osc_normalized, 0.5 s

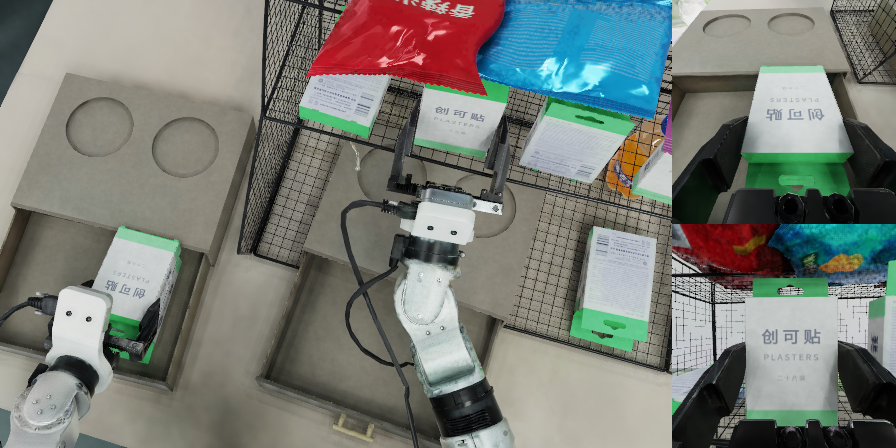R 445 0 264, 89 4 45, 6 -100 -2, 71. L 249 303 65, 87 0 -49, 0 -100 -2, 72. Camera 73 16 934, 34 9 -94, 26 -97 0

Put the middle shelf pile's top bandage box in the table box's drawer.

[0.000, 0.000, 0.000, 0.000, 0.000, 0.000, -0.60, -0.021, -0.004, -0.058, -0.004, 0.155, 0.001, -0.61]
